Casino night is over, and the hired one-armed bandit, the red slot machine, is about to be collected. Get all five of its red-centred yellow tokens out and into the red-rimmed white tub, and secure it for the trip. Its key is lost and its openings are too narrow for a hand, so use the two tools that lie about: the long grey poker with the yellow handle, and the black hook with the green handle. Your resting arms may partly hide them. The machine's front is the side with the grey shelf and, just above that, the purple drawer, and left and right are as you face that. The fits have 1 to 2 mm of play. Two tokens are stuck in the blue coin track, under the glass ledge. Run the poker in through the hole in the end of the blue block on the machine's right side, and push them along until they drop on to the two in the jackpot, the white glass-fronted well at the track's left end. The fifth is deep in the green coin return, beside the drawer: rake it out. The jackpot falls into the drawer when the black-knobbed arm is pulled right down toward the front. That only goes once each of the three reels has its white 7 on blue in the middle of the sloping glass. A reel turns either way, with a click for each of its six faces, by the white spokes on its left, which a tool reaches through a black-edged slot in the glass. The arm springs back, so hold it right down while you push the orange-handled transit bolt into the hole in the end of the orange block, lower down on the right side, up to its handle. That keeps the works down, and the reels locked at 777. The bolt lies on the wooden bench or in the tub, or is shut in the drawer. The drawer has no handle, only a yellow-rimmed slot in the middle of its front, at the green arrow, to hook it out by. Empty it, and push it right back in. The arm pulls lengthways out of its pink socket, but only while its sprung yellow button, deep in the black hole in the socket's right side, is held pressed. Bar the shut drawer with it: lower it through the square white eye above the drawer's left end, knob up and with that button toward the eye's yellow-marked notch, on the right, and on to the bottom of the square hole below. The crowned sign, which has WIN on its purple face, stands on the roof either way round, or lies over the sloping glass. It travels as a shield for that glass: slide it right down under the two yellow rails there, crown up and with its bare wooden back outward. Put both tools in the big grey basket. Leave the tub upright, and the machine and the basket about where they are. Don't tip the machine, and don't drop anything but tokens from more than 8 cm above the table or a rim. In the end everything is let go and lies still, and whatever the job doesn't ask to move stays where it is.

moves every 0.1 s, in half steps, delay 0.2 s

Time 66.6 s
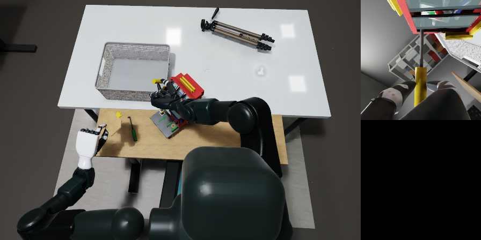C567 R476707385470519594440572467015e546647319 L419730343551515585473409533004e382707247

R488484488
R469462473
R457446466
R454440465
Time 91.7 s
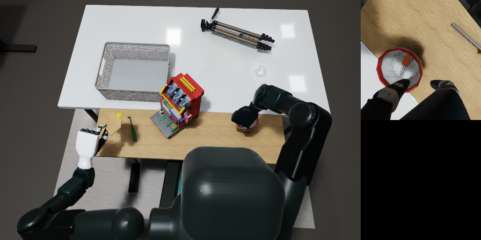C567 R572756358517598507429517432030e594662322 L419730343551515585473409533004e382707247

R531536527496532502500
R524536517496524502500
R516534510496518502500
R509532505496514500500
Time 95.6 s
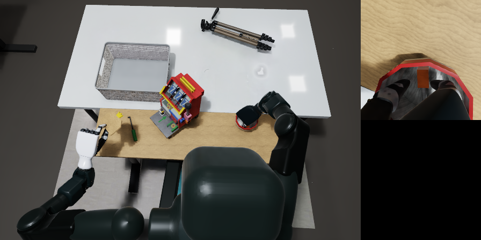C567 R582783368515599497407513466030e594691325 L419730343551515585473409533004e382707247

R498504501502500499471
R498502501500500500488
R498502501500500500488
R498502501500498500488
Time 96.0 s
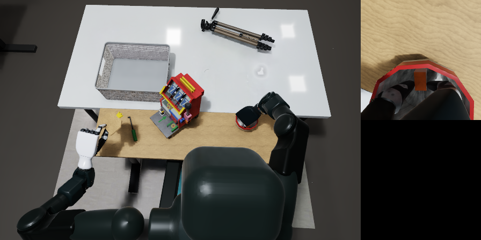C567 R582783368515599497407513466016e594691325 L419730343551515585473409533004e382707247

R498484501
R497464499
R501444502
R507430510
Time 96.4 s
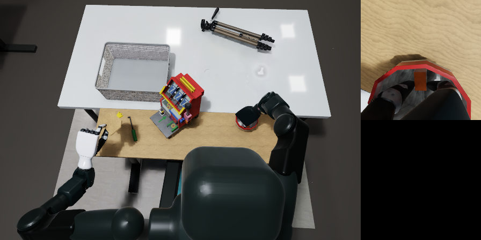C567 R581783367514599495407512465016e594690325 L419730343551515585473409533004e382707247

R508420512
R507414510
R507442510
R503470510
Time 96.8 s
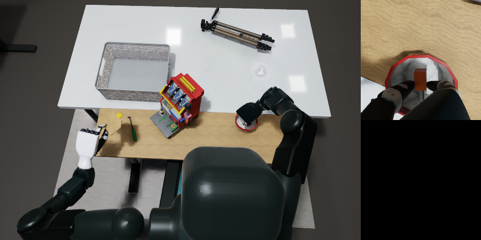C567 R581771367514599495407512465016e595681325 L419730343551515585473409533004e382707247

R502492504
R504500500
R504502500
R504502498
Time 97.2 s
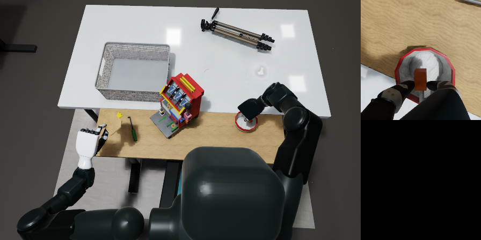C567 R581765368514599497407512465016e596675324 L419730343551515585473409533004e382707247

hold
R504500500
R504500500
R504502500
R504502500
R504502500
R504502498
R478496482502490504490
R454490469504480505490
R447484468505478506490
R441480475504476505490
R439486476505474502490
R435490476504474500490
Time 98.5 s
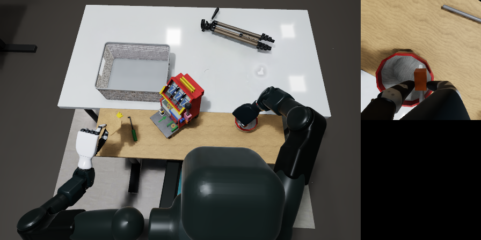C567 R572764362511599499411509455016e596671323 L419730343551515585473409533004e382707247

R429496477504472498490
R425504479504470498490
R428508480504472498490
R431522482501472497490e435502518
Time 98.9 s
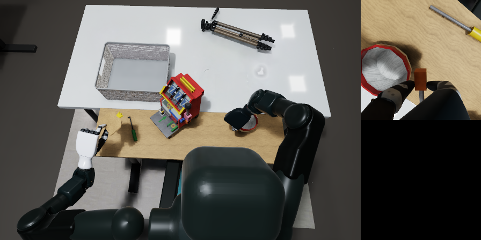C567 R561763357511599503420511441016e592667324 L419730343551515585473409533004e382707247

R432532484499470498490e428516522
R435536485499472498490
R445550487498476501490
R459566489498478501490
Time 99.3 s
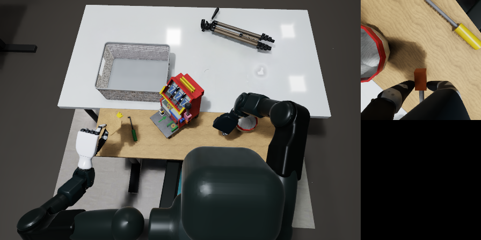C567 R549767353511599505431512428016e582669327 L419730343551515585473409533004e382707247

R472558487496484502490
R485552487496492502490
R495550494
R498544496
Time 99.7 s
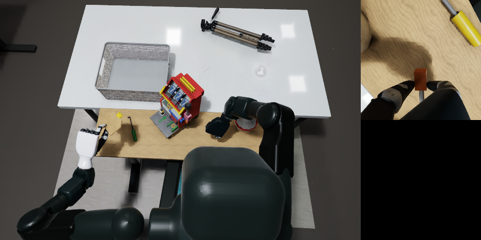C567 R542776352509599506440510421016e575676329 L419730343551515585473409533004e382707247

R498536496
R499522498
R501512497
R500506500500498500520
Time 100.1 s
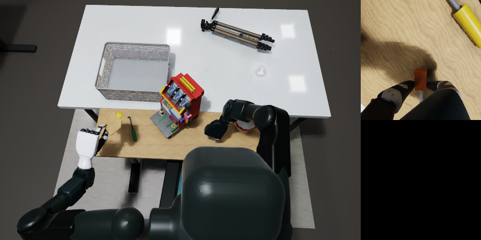C567 R541782352509599505440510420016e574681330 L419730343551515585473409533004e382707247

R501504502502498499520
R500504500502498499512
R502504499499498498505
hold
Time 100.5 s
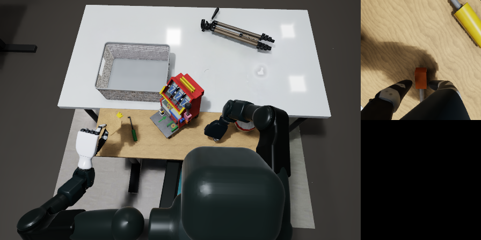C567 R541783352509599505440510420024e574682330 L419730343551515585473409533004e382707247

R500504500
R502504499
R502480499
R504454498
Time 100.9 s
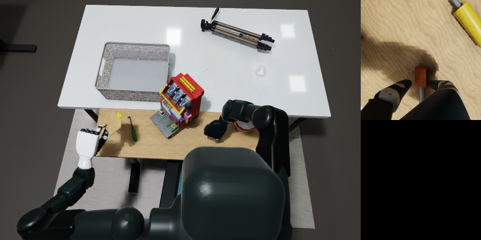C567 R540782352509599505441509420025e574682330 L419730343551515585473409533004e382707247

R502436504
R503428510
R501452511
R500476509
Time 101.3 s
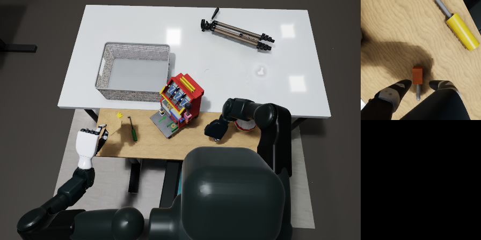C567 R541778350510599503442508419025e574678330 L419730343551515585473409533004e382707247

R500492504
hold
hold
hold
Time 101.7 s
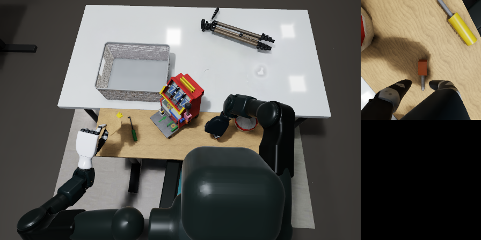C567 R541771352510599505442510419025e575672329 L419730343551515585473409533004e382707247

hold
R486476494503504510500 L513492505501502502500
R471452485502510519500 L529484508
R466434485504512522500 L537476508504502505500e507524492
R483454497505506515500 L527482505e510530484
R483454497505506515500 L518484514508498498500
R470446493502510519500 L521490521509498500500
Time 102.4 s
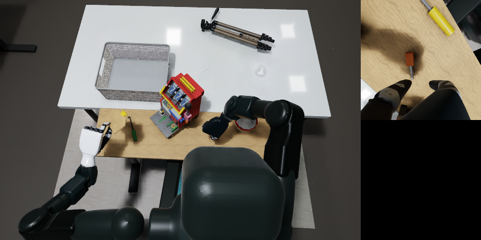C567 R535764348499600505437503423025e580667327 L424727345551516584476408532004e383709247

R461434488502512523500 L529484528514498502500
R478454500504508513500 L521486521510500502500e524554499
R479456499503508512500e505468488 L521488521511496499500e535570494
R467448496502510519500e506466486 L518486523519490498500
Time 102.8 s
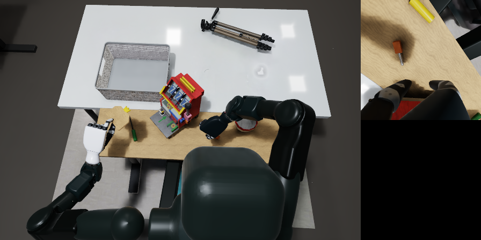C567 R529754345487599506432495427025e584662325 L428725348550511586477406526004e386716248

R457438494503510521500 L526486525521488497500
R475458499503506512500 L520488519514494497500e539562508
R473458500504506513500 L523486515514494497500e548566503
R462450499502512517500 L519486517516488497500
